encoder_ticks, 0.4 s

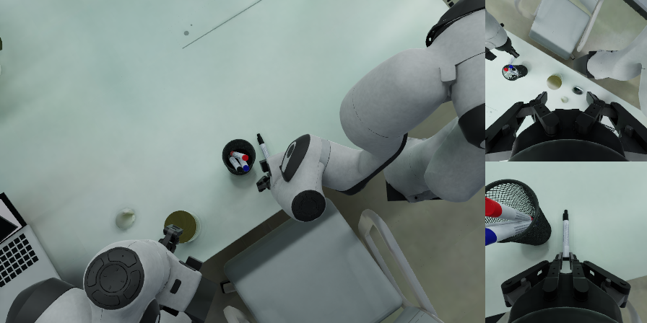R joints -41 14 42 -154 -75 150 97, 199 -76 36, 33 -8 -94, -24 -97 0, 15. L joints 6 -66 7 -163 6 95 54, 160 250 335, -1 2 -100, -50 87 2, 85. Camera 131 90 1159, 13 -10 -99, -56 -83 1
1583,2210,2521,298,1198,3760,3153,15,2118,1295,2129,199,2121,3131,2665,85

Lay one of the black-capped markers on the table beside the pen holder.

1592,2232,2509,308,1169,3753,3176,26,2118,1295,2129,199,2121,3131,2665,85
